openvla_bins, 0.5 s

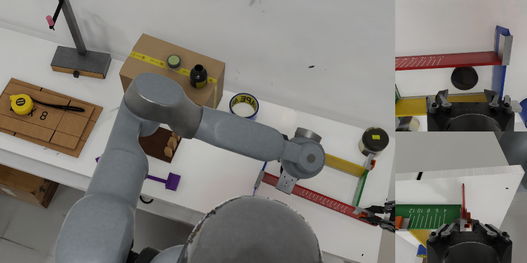R 446 222 1277, -65 6 76, -40 82 -40, 21. L 269 91 1330, 16 14 98, -89 -41 20, 75. Camera 1300, 0 -44 -90

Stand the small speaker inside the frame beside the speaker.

128 128 128 128 128 128 0 101 99 70 151 122 132 187
